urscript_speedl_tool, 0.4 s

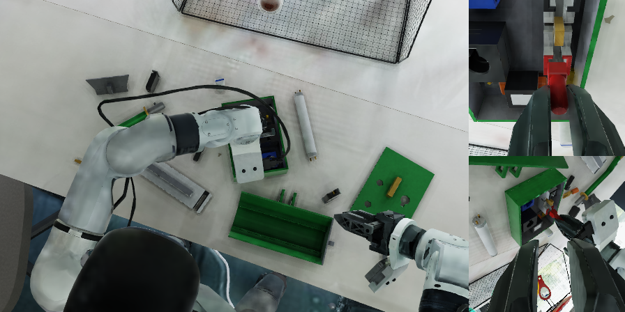R 177 731 105, -68 61 41, -73 -65 -23, 20. L 5 818 280, -4 97 24, -99 0 -16, 10. Camera 889, -1 96 28, 100 1 0

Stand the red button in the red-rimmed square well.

speedl(in_tool([0.001, 0.000, 0.000, 0.00, 0.00, 0.00]), a=5) # right
rq_move(196) # right
speedl(in_tool([0.001, 0.000, 0.000, 0.00, 0.00, 0.00]), a=5) # left
rq_move(255) # left
